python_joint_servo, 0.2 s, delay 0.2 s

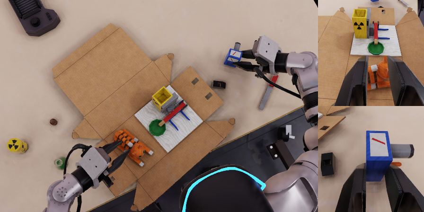R joints -28 -61 13 37 37 2 62, 330 -255 47, 57 64 -51, 74 -67 -1, 22. L joints -27 94 -46 -17 -65 -16 -39, 230 113 110, 28 -87 -40, -95 -31 1, 24. Camera 123 67 918, 20 -9 -98, -41 -91 0
right.servo_j([-0.496, -1.059, 0.223, 0.639, 0.650, 0.026, 1.090])
right.gripper.move(0.022)
left.servo_j([-0.472, 1.638, -0.803, -0.296, -1.138, -0.279, -0.679])
left.gripper.move(0.024)

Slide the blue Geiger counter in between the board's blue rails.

right.servo_j([-0.510, -1.019, 0.227, 0.727, 0.629, -0.036, 1.105])
right.gripper.move(0.000)
